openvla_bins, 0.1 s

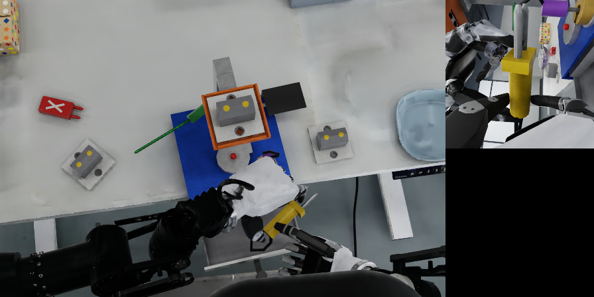R 88 127 1055, -79 -60 11, -2 21 98, 21, tips -15 123 191, -16 172 200, -26 128 150, -48 134 144, -69 139 137. L 97 113 1054, 42 61 67, 71 -68 18, 82, tips 57 105 193, 57 206 200, 60 136 146, 80 139 136, 101 145 128. Camera 1181, 0 -29 -96

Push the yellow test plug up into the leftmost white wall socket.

128 128 128 128 128 128 8 128 128 128 128 128 128 128 128 128 128 128 128 128 128 128 128 127 124 128 128 128 226 128 128 128 128 128 128 128 128 128 128 128 128 128 128 128
